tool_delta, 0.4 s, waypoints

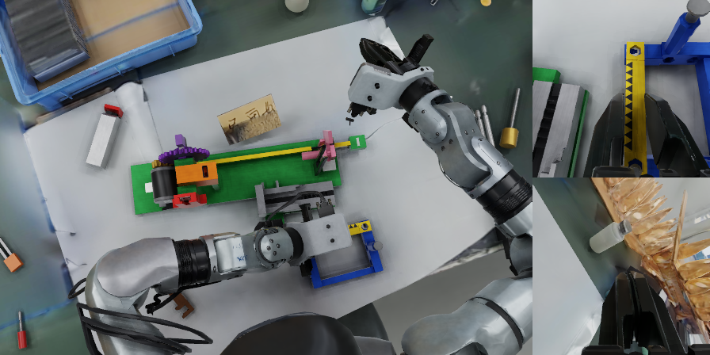R 144 654 308, -49 36 79, 34 -76 55, 0. L 111 798 49, 71 68 18, 23 1 -97, 16. Camera 824, 0 98 18, 100 0 0

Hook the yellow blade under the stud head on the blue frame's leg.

R500500500 L503499503501497499484
